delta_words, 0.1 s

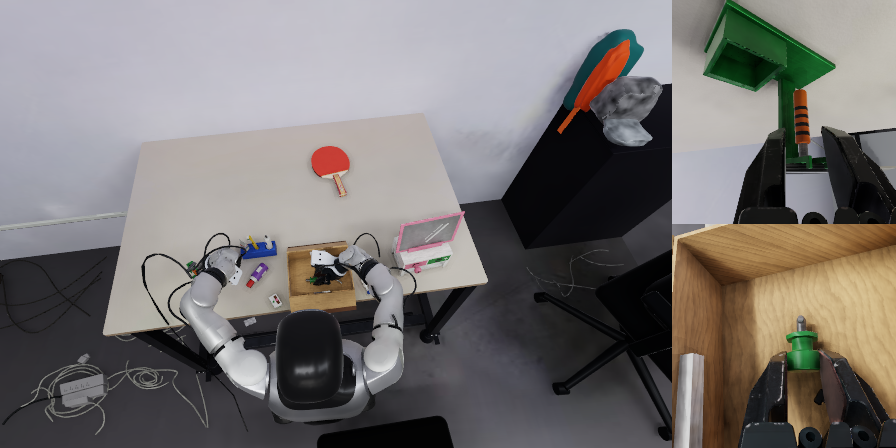R -74 1035 450, -71 70 -12, 0 17 99, 20. L -413 977 456, -63 76 16, -26 -1 -97, 23. Camera 1051, -1 84 54, 100 1 0

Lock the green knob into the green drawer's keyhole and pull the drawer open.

R right 0 tipaway 0 close 20 L right 0 open 1
